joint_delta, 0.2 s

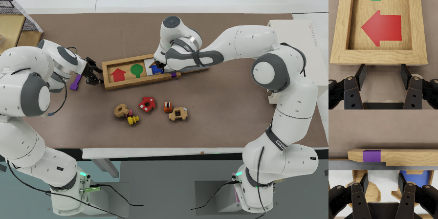R joints -7 36 47 -104 -33 128 -134, 527 -42 21, 1 1 -100, -19 98 1, 56. L joints -25 3 14 -142 -58 141 121, 482 298 24, 10 -52 -85, -98 -19 0, 61. Camera -241 -13 1200, 42 0 -91, -1 -100 0

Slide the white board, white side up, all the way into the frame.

R571549486580493458527460 L499501501502501501496499
